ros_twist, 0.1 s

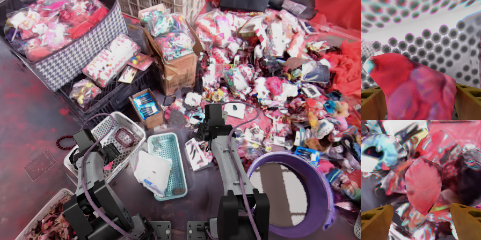R 353 -139 100, 35 -14 -93, -30 -95 3, 69. L 273 309 33, 22 15 -96, 63 -77 3, 72. Camera 63 5 884, 41 -1 -91, 0 -100 1

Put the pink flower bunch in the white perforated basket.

right_twist: {linear: {x: 0.006, y: -0.005, z: -0.029}, angular: {x: 0.00, y: 0.06, z: -0.02}}
right_gripper: {position: 0.069}
left_twist: {linear: {x: 0.000, y: 0.000, z: 0.000}, angular: {x: 0.00, y: 0.00, z: 0.00}}
left_gripper: {position: 0.090}
